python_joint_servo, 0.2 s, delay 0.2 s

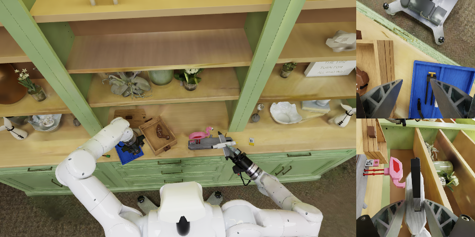R joints 70 16 -119 -86 -46 -26 -66, 412 -284 164, 72 67 21, -12 -17 98, 30. L joints -38 -54 66 -90 -13 -28 -41, 473 239 96, 9 -11 -99, -49 86 -14, 44. Camera -85 4 1265, 54 -2 -84, -7 -100 -2
right.servo_j([1.230, 0.271, -2.083, -1.494, -0.804, -0.454, -1.153])
right.gripper.move(0.030)
left.servo_j([-0.665, -0.942, 1.147, -1.573, -0.221, -0.487, -0.716])
left.gripper.move(0.044)

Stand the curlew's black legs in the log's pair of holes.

right.servo_j([1.304, 0.255, -2.052, -1.482, -0.682, -0.482, -0.957])
right.gripper.move(0.000)
left.servo_j([-0.582, -1.010, 1.160, -1.462, -0.184, -0.545, -0.743])
